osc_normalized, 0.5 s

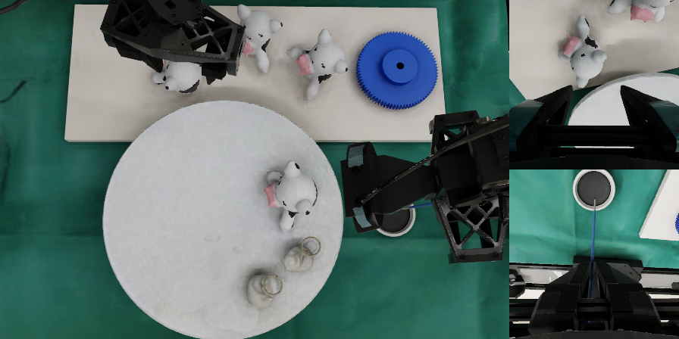R -51 -240 139, -2 -28 -96, 100 6 -4, 2. L 117 82 118, -2 -2 -100, -24 -97 2, 55. Camera -126 8 677, 20 -3 -98, 1 -100 3

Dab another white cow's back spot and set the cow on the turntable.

[-0.003, 0.006, -0.024, -0.062, -0.008, -0.003, 1.00, 0.045, 0.039, -0.010, 0.014, -0.018, -0.084, -1.00]
